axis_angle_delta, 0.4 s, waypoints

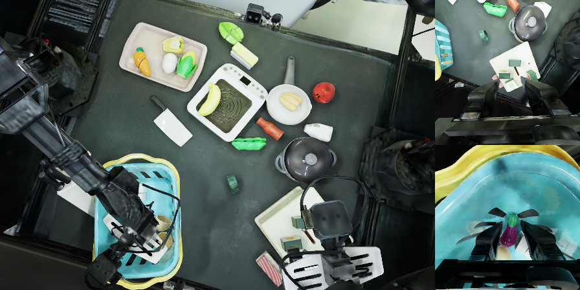R 353 -138 25, 42 -19 -88, -39 -92 1, 40. L 229 219 205, -21 -8 -97, -45 89 2, 49. Camera 163 30 750, -13 -4 -99, -26 96 -1

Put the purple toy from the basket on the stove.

right position: -0.1 -0.1 0.0; rotation: -0.14 0.70 -0.70 0.2; gripper: 1.5
left position: -0.2 0.2 1.7; rotation: -0.60 -0.79 0.13 1.3; gripper: 5.0
